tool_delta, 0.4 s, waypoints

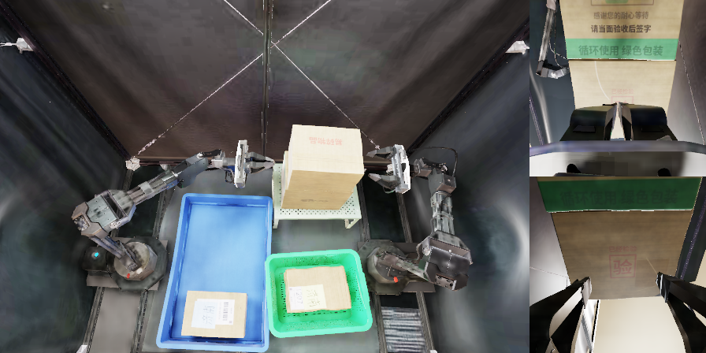R 339 752 406, -100 -7 6, -6 1 -100, 64. L 33 761 415, 100 -5 -4, 4 0 100, 0. Camera 1139, 2 90 44, 100 -2 0

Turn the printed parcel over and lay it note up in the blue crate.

R497501500500498500500 L495500501501498500500
